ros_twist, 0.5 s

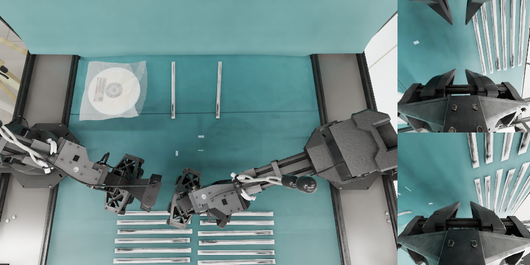R -124 51 43, 5 31 -95, -96 28 3, 26. L -93 170 50, -4 -17 -98, -96 29 -1, 25. Camera -156 -16 796, 29 1 -96, 1 -100 -1

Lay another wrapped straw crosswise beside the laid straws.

right_twist: {linear: {x: 0.092, y: 0.000, z: 0.001}, angular: {x: 0.01, y: -0.01, z: -0.41}}
right_gripper: {position: 0.027}
left_twist: {linear: {x: 0.140, y: -0.019, z: 0.003}, angular: {x: 0.02, y: -0.01, z: -0.42}}
left_gripper: {position: 0.026}
